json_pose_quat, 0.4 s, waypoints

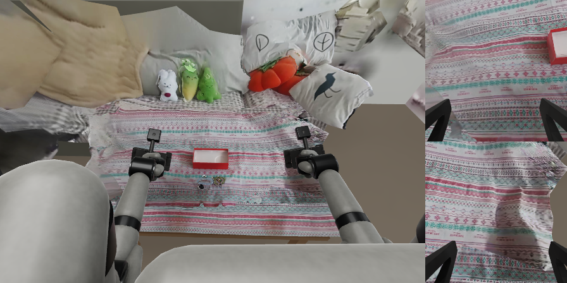R 591 -280 280, 74 -14 -66, 2 -98 22, 89. L 586 283 275, 73 13 -67, -3 -97 -22, 89. Base. Camera 65 58 901, 69 0 -72, -1 -100 0
{"right": {"position": [0.591, -0.280, 0.280], "rotation": [0.098, 0.910, 0.053, 0.401], "gripper": 0.089}, "left": {"position": [0.586, 0.283, 0.275], "rotation": [0.097, -0.911, 0.056, -0.396], "gripper": 0.089}, "base": [0.000, 0.000, 0.000]}

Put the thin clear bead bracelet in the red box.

{"base": [0.019, -0.006, 0.000]}
